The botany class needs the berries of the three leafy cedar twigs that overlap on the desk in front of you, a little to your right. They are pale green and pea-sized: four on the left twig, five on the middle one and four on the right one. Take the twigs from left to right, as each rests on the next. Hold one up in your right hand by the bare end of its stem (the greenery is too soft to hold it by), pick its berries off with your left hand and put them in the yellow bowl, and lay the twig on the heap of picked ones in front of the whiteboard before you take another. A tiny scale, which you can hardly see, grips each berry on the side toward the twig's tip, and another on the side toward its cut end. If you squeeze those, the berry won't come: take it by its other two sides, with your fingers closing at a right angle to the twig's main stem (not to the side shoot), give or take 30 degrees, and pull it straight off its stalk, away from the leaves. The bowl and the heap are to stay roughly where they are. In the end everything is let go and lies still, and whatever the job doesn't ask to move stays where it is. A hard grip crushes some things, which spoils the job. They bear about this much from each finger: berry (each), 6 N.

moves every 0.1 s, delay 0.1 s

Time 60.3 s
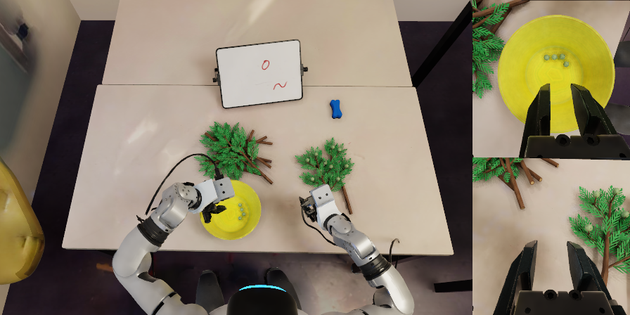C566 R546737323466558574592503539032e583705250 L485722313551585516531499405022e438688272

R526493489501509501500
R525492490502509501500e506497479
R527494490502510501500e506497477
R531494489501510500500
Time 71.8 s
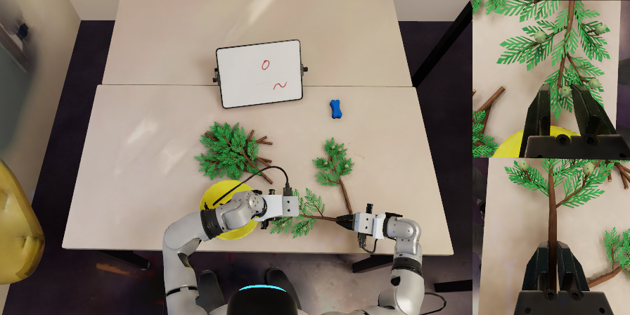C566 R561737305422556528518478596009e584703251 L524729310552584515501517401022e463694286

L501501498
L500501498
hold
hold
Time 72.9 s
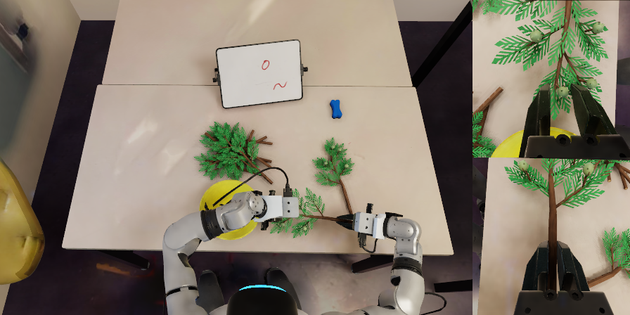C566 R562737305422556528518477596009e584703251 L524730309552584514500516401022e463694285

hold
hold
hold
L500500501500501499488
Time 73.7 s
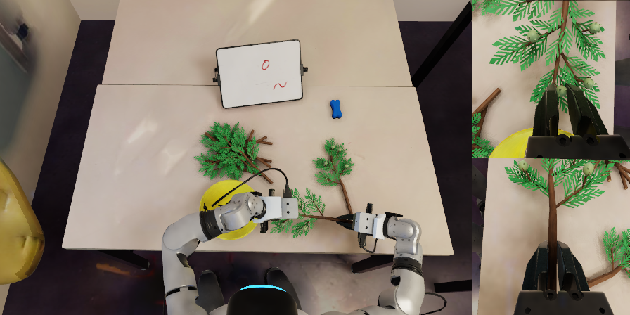C566 R562737305422556528519477596009e584703251 L524730308553584513500516401011e462694285

L498477495
L485473497497495499500
L472478501494490498500
L477487502495491499500
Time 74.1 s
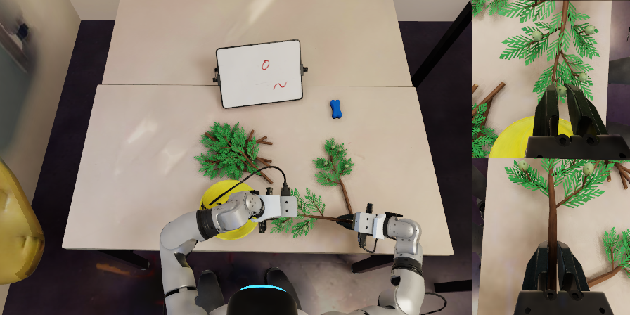C566 R562737305422556528519477596009e584703251 L519722309552584516507514401011e460691285

L477494502494491498500
L470499505492488498500
L471499506493488498500
L475507505494490499500
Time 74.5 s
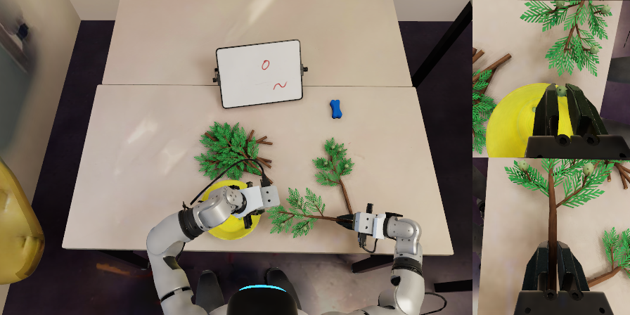C566 R562737305422556528519477596009e584703251 L509721311551585516521506402011e453691283

L473517506494491499500
L476517506495492499500
L483522505498496499500
L487529505499498500500
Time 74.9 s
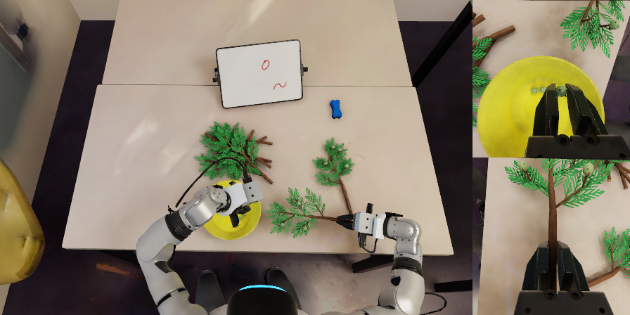C566 R562737305422556528519477596009e584703251 L501727312550585515530499404011e448694280

L490524504
L493521504
L493521503
L492522503
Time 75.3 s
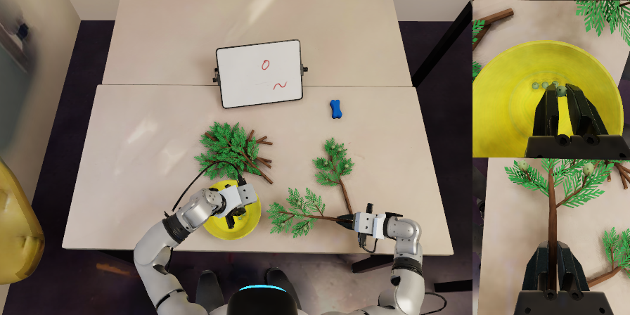C566 R562737305422556528519477596009e584703251 L498736313550585514530498405011e446698278

L493517503
L495514503
L495512503
L495510502
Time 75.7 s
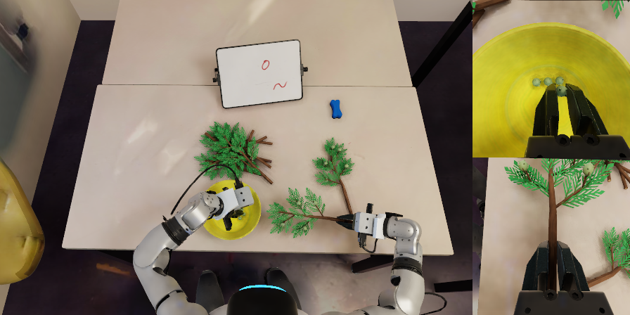C566 R562737305422556528519477596009e584703251 L497741313550585515531499405011e445701276

L496509501
L497510501
L496510502
L497509501
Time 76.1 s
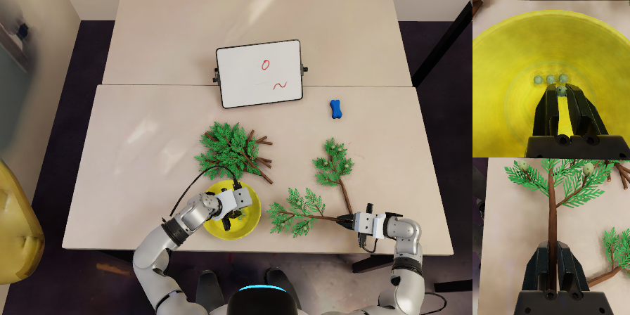C566 R562737305422556528519477596009e584703251 L496744314550585516531499405011e445702276

L498506500
L499503500
hold
L499502500
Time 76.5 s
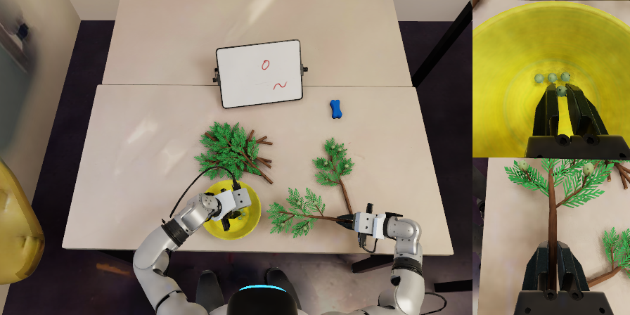C566 R562737305422556528519477596009e584703251 L495745314550585516531499405011e445702275

L499502500
hold
hold
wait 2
L500500500500500500512
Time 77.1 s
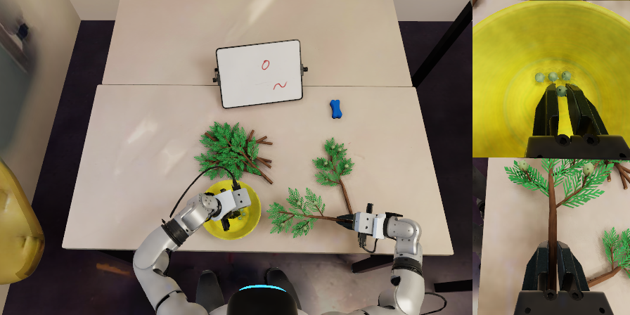C566 R562737305422556528519477596009e584703251 L495746314550585515531499405011e445702275

L500500500500500500512
L500500500500500500507
hold
hold
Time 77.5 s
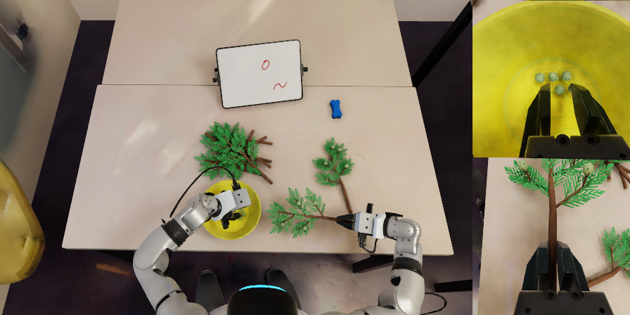C566 R562737306422556528519477596009e584703251 L495746314550585515531499405022e445702276

hold
L504488499503505500500
L508476499505510501500
L513461497509515502500
L515454496510518502500
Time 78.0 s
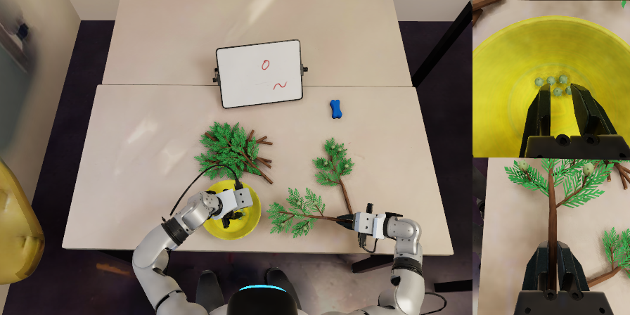C566 R562737306422556528519477596009e584703251 L498738314551584515521505402022e445699277

L525457489510518502500
L536462484509517502500
L539478479505510502500
L537491479502504501500
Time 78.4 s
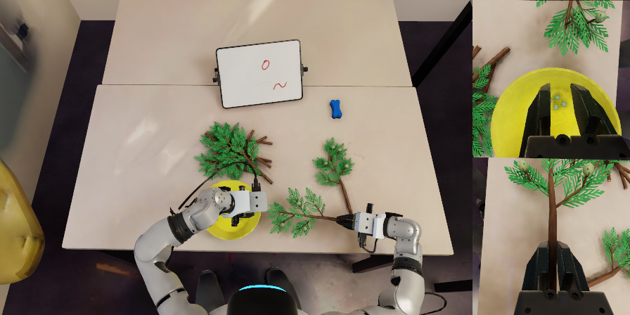C566 R562737306422556528519477596009e584703251 L509725309553584514500516401022e450693281

L533498480
L522497488
L518502492
L517506494
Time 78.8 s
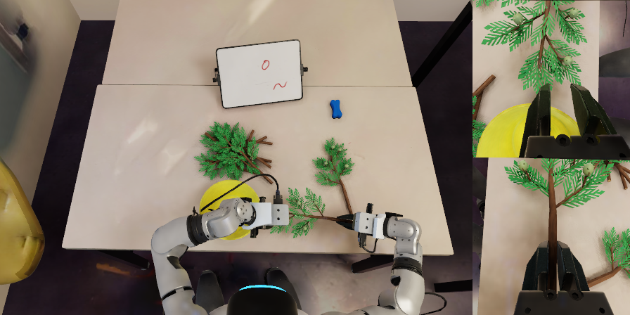C566 R562737306422556528519477596009e584703251 L518726303552584514500516401022e458695284

L519507492
L514507495
L510505496
L505506500
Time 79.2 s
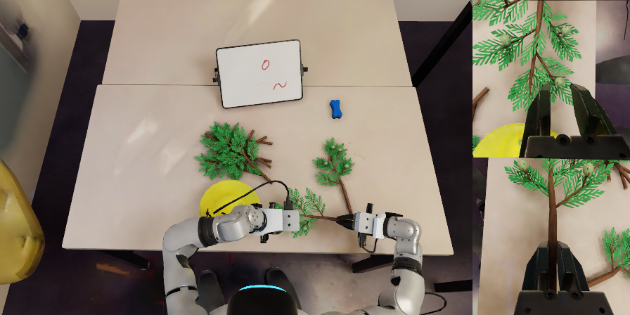C566 R562737306422556528519477596009e584703251 L525728300553584514499517401022e462698285

L502507502
L502508502
L502509503e499498500
L501508503e498498500
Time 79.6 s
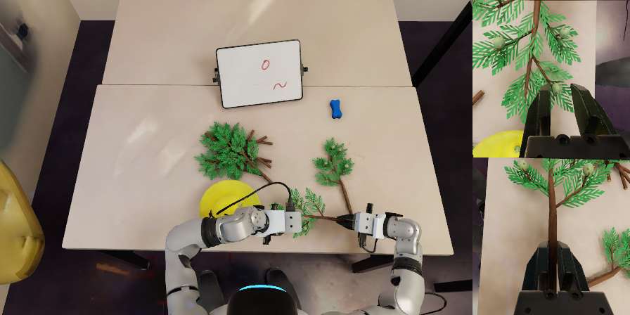C566 R562737306422556528519477596009e584703251 L525731301552584515500517401022e463699285

L502509500
L502505501
L501503501
hold
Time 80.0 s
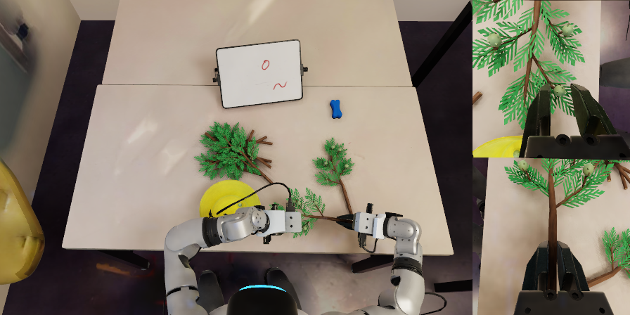C566 R562737306422556528519477596009e584703251 L526733301552584514500516401022e463699285

hold
hold
L500500501500500500488
L500500502500500500488
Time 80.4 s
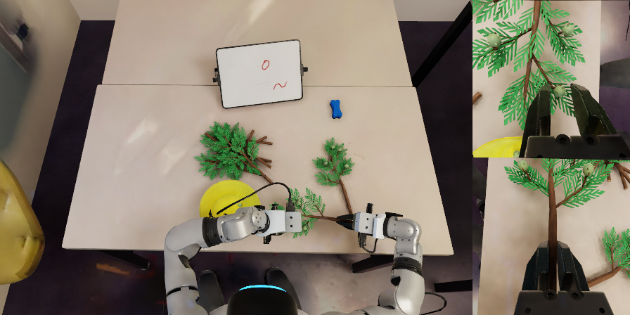C566 R562737306422556528519477596009e584703251 L526733301552584514500516401017e463699285

L500500502500500500493
hold
L498488498
L498476495
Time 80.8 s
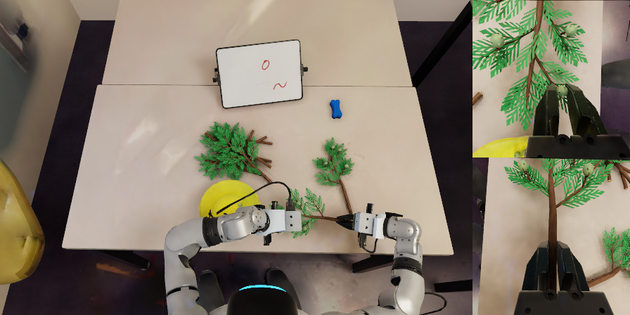C566 R562737305422556528518477596009e584703251 L526733302552584514500516401010e462698285

L486474501497496499500
L475479509495492499500
L475486511495492499500
L476490513494492498500
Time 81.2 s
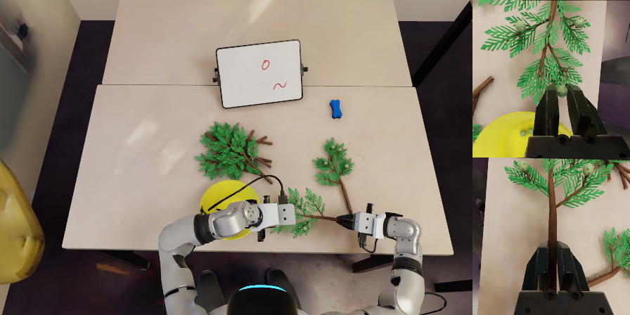C566 R562737305422556528518477596009e584703251 L519726304551585516508513401010e459694284

L472494517494490498500
L469494521494488497500
L469501520494489497500e481491492
L468507521494490498500e483495491
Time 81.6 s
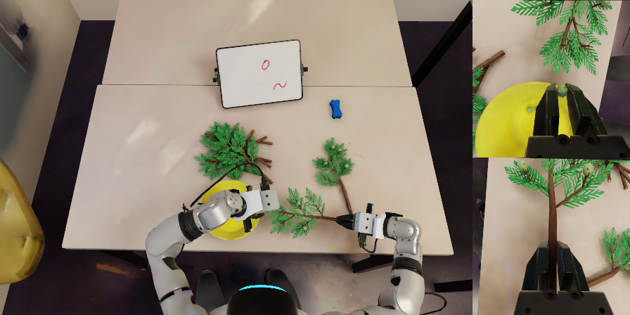C566 R562737305422556528518477596009e584703251 L508724311550585517522506403010e452692282

L473510515494492498500
L479518512496495498500
L480526510498496499500
L486521507
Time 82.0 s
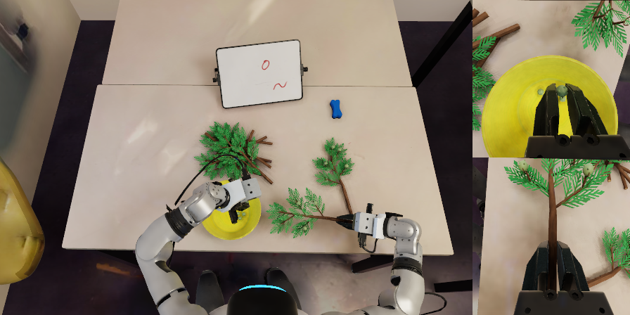C566 R562737305422556528518477596009e584703251 L500731316550585515530499405010e448693280

L490518505
L492518504
L492519503
L493515503
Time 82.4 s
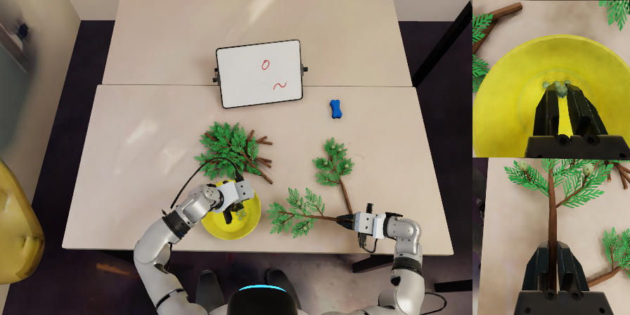C566 R562737305422556528518477596009e584703251 L497739317550585515530499405010e446697278

L494511503
L495509502
L496508502
L497508501
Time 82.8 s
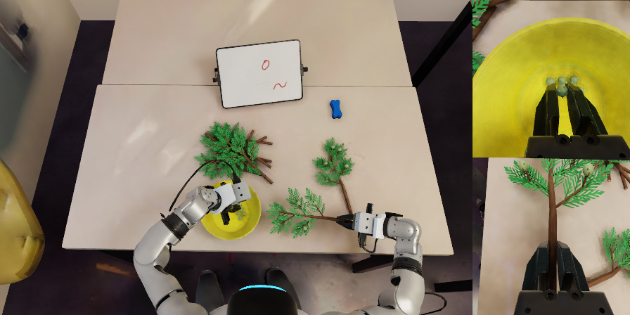C566 R562737305422556528518477596009e584703251 L495743317550585515530499405010e446699277

L497507501
L497507501
L498506501
L499504501
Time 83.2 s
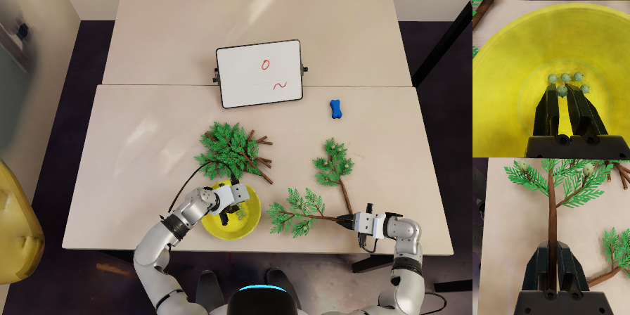C566 R562737305422556528518477596009e584703251 L494745318550585516530500405010e446700277

hold
hold
hold
hold
